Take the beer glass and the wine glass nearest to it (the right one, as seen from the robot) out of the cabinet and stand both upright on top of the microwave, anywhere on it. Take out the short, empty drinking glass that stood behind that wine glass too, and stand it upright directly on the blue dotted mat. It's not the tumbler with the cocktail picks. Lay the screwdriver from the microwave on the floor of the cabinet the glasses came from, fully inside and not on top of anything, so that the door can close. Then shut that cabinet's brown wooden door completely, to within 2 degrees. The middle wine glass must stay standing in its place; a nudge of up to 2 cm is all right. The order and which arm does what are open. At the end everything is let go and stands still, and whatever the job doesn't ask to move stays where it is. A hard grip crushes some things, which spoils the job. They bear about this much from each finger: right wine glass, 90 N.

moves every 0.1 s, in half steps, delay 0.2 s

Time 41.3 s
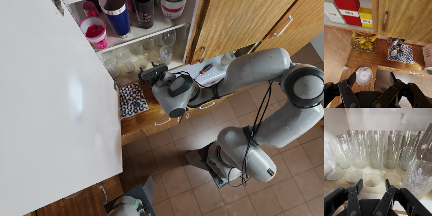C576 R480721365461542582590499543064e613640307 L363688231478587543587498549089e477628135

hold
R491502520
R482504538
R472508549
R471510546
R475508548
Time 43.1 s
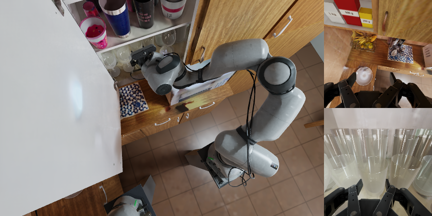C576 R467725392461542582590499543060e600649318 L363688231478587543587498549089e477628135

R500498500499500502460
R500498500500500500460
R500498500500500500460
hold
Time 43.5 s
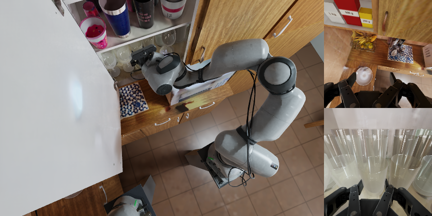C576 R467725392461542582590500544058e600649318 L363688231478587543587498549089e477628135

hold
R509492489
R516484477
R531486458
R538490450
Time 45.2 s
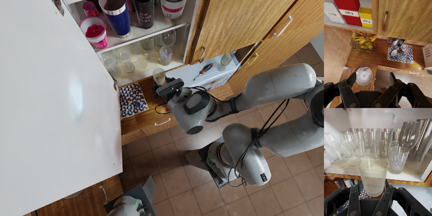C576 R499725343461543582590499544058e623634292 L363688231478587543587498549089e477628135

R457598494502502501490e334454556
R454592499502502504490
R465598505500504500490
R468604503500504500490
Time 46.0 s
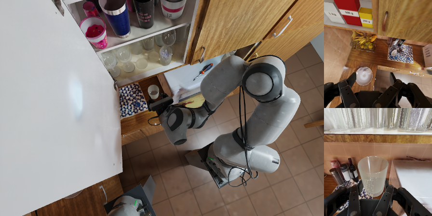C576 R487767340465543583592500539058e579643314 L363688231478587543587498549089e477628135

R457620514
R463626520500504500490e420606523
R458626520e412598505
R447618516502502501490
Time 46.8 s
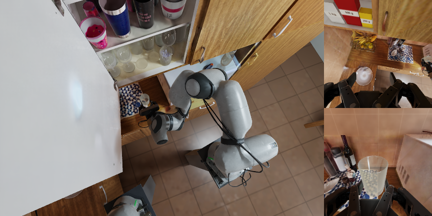C576 R471820346469544584594500534058e546687322 L363688231478587543587498549089e477628135

R454618512503502499490
R470624520e448604442
R477610519e449584436
R475592516
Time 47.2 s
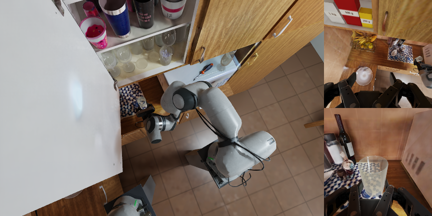C576 R463845349471544585594499533058e536708314 L363688231478587543587498549089e477628135

R486578508
R505578512e487568451
R500554512e474538448
R485530503
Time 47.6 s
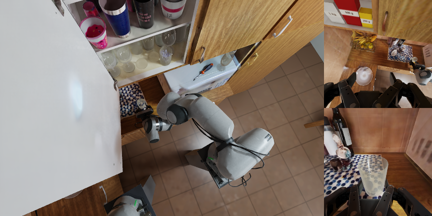C576 R462863351471544585594499533058e529722302 L363688231478587543587498549089e477628135

R489512496
R500504500
R506500506
R508500509
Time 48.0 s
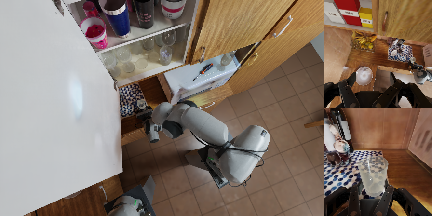C576 R459866350470543585594499534058e524727293 L363688231478587543587498549089e477628135

hold
R498500496
hold
hold
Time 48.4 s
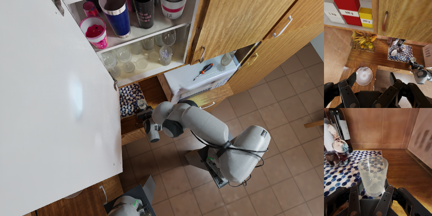C576 R459867351470543585594499534058e525727294 L363688231478587543587498549089e477628135

hold
hold
hold
R500500500500502500520
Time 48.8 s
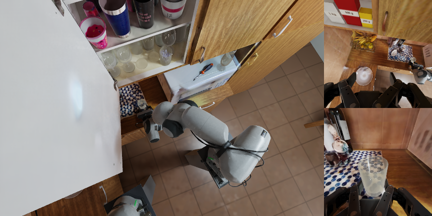C576 R460867351470543585594499534058e525727294 L363688231478587543587498549089e477628135

R500500500500502500520
R497500501500500500520
R500502500498500499512e505500507
R509490477497500501505e499482513
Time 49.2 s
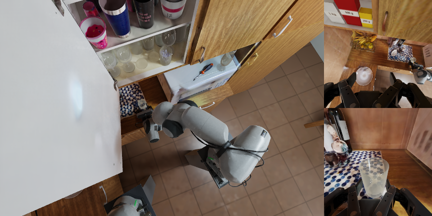C576 R460866351471543585594499533075e524726294 L363688231478587543587498549089e477628135

R517478454
R525462436
R527456433
R543436449498512503509e506436538
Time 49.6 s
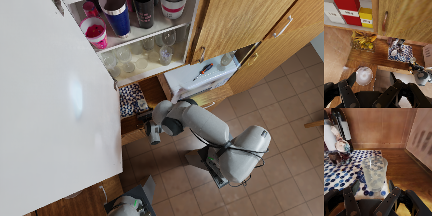C576 R462863344470544585594499534080e524720297 L363688231478587543587498549089e477628135

R557416466496522507509e535434571
R571398488494530510507
R575392497493532512500
R577390498496532511500
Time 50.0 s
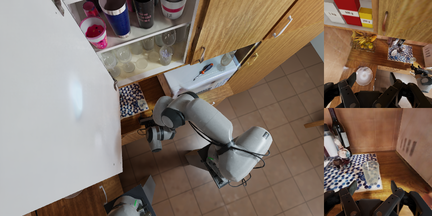C576 R473847336480545587598505519089e528708306 L363688231478587543587498549089e477628135

R575390497496530511500e612464583
R583396509497530510500e620472572
R586398515498530508500
R585400521501526505500
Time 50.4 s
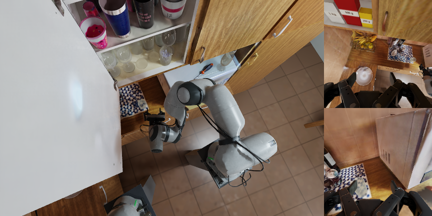C576 R490825337498546589599514495089e548698322 L363688231478587543587498549089e477628135

R582402522502524504500e602466531
R588408528502524504500e608468525
R594412533501526503500
R596414534500524500500
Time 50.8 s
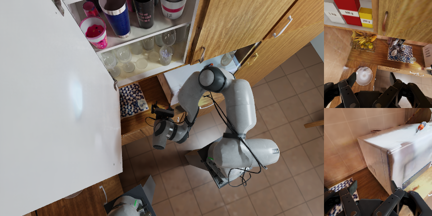C576 R508805343514545588595518476089e569690330 L363688231478587543587498549089e477628135

R590414531499524497500e599458500
R601432528496526491500e605480494
R617448529493528484500
R619466534489526482500
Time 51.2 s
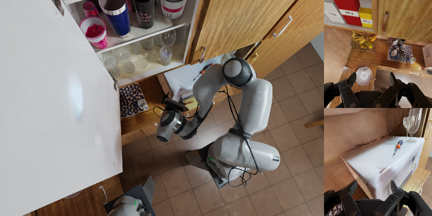C576 R530788351532544584590515458089e590682331 L363688231478587543587498549089e477628135

R611472539489522480500e585478477
R596492562491514488500e582482474
R585510581493508496500
R558514575
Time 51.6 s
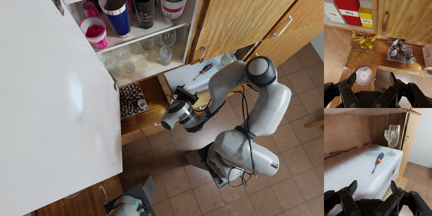C576 R554782360551544574582500443089e608677327 L363688231478587543587498549089e477628135

R534508557
R506504522
R499504506
R497500498
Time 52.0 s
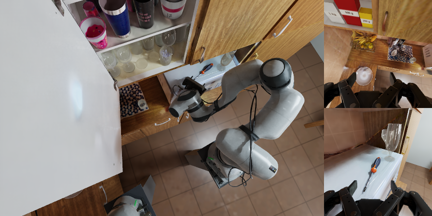C576 R564785372552545572581499442089e618675323 L363688231478587543587498549089e477628135

hold
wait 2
R513502517
R526504536
R535508555
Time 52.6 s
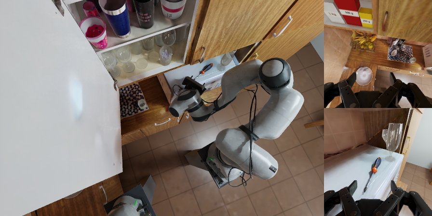C576 R564785373552545572581499442089e619674323 L363688231478587543587498549089e477628135

R536510558
R536510558500496500500
R534510557
R527514546
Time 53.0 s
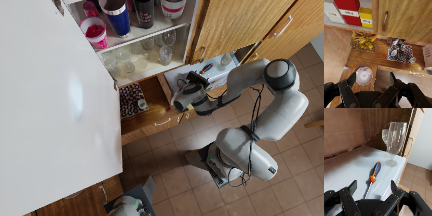C576 R572786384552545573582499442089e622673320 L363688231478587543587498549089e477628135

R518520533
R508524518e482502511
R505526515e479502513
R501514510
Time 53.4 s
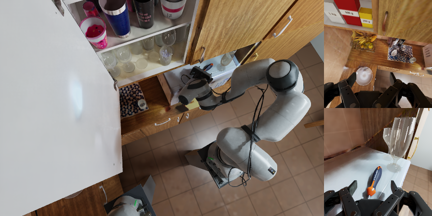C576 R577790391551545573582499443089e624672320 L363688231478587543587498549089e477628135

R500502504
R500500500500500500460
R500500500500500500460
R500500500500500500460
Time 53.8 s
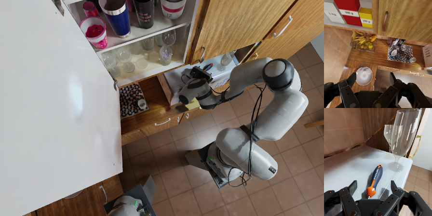C576 R577792392551545573582499443086e622673321 L363688231478587543587498549089e477628135

R500498500500500500460
R500500500500500500460e489490503
R498500499500500500460e489490503
R497500501500500500460
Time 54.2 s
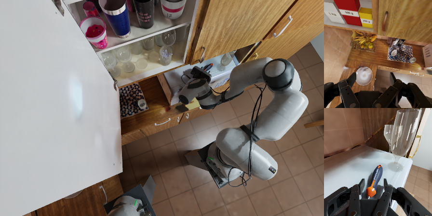C576 R577792392551545573582499443044e621672321 L363688231478587543587498549089e477628135

R499500502500500500465
R502500501500500500476
R500500500500500500476
R498500499500500500476
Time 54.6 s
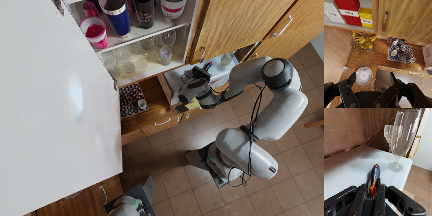C576 R577792392551545573582499443023e620671321 L363688231478587543587498549089e477628135

hold
R491484488
R483468477
R460456454501498498490
R441456438500494500490
R413464427500488500490
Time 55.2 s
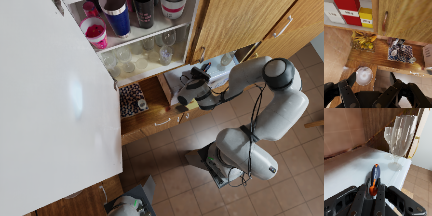C576 R573787388550545574583499444023e619669321 L363688231478587543587498549089e477628135

R402468430501484498490
R397470431503484499490
R396468428501484498490
R400458429501482498490
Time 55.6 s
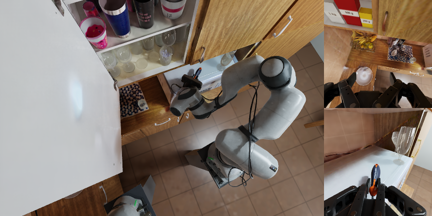C576 R551780373541545579589500454023e611667323 L363688231478587543587498549089e477628135

R406448432500480500490
R411436435500480500490
R414428437500480500490
R419420437501478498490e460454489
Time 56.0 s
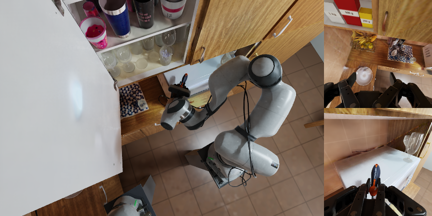C576 R529770358528546585595500469023e601665326 L363688231478587543587498549089e477628135

R422416439501478498490e464444482
R427410442501474498490
R427410442500472500490
R436406442500468500490
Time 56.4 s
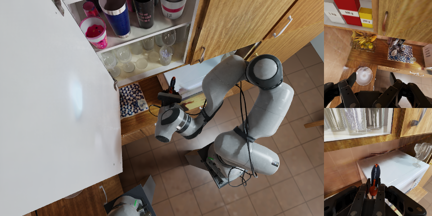C576 R510752344512545589599499487023e596657323 L363688231478587543587498549089e477628135

R438402443498464499490e539450465
R444402449498462499490e558452460
R448406458501462498490
R454432499500472500490
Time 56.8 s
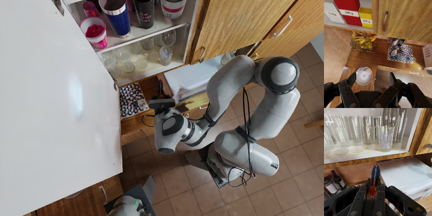C576 R495732332488545589599500514023e601651319 L363688231478587543587498549089e477628135

R458458533498480499490
R464486567498490499490e524500491
R469500574e502490492
R470508580
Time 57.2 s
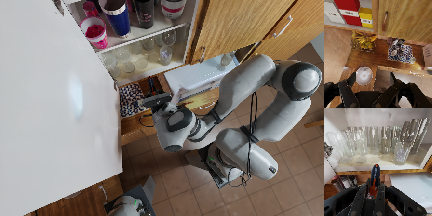C576 R486721337474545585596500529023e611649315 L363688231478587543587498549089e477628135

R468506579
R470508580
R470508580
R470508580
